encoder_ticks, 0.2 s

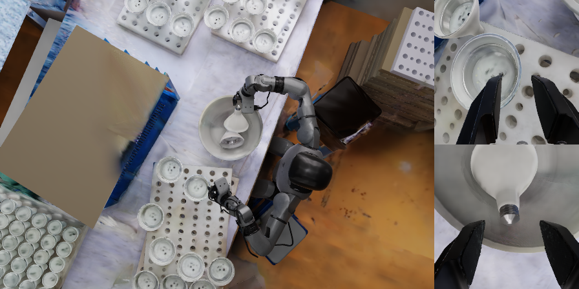R joints -60 -73 46 14 15 -8 84, 301 -200 167, 6 36 -93, 92 35 20, 53. L joints -55 96 -35 -34 -79 57 -2, 298 180 196, 65 -25 -72, -65 -67 -35, 29. Camera 297 104 1504, 3 -8 -100, -94 -34 0
1361,1217,2574,2202,2215,1959,2999,53,1421,3144,1648,1658,1146,2700,2020,29

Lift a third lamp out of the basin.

1342,1227,2588,2203,2179,1932,3019,52,1421,3144,1648,1658,1146,2700,2020,30
